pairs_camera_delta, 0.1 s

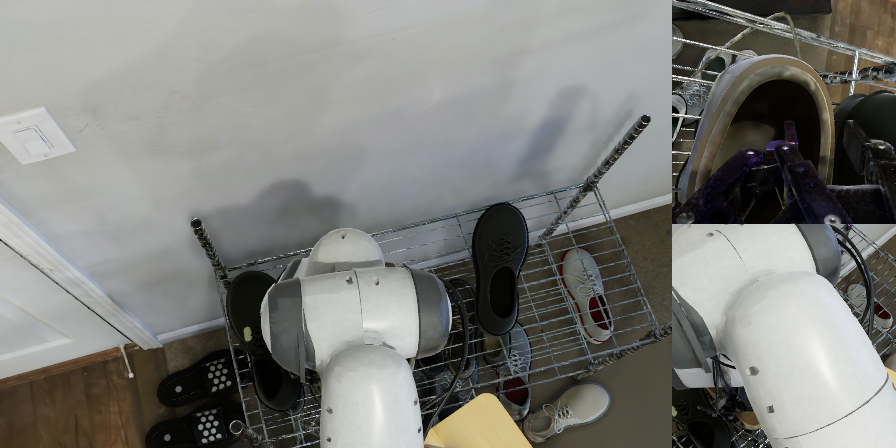R -35 309 1460, -22 69 69, -86 20 -48, 40. Camera 1256, 0 -36 -93

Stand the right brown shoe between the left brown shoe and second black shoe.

position x=+1 y=-2 z=+4 rotation rx=+1.0 ry=+0.0 rz=-0.7 grip=-5
